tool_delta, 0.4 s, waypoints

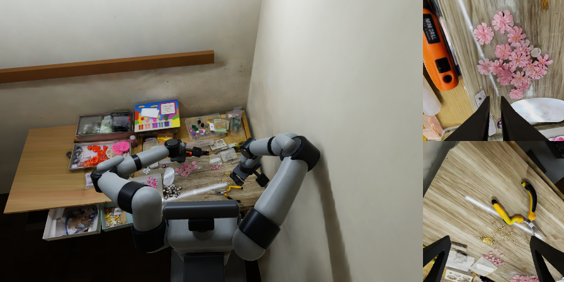R 143 1072 488, 0 100 -2, -69 -1 -73, 89. L -160 1145 610, -1 100 -1, -5 -1 -100, 12. Camera 1191, 0 84 54, 100 0 0

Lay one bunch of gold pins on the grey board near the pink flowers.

L550543497502501492497
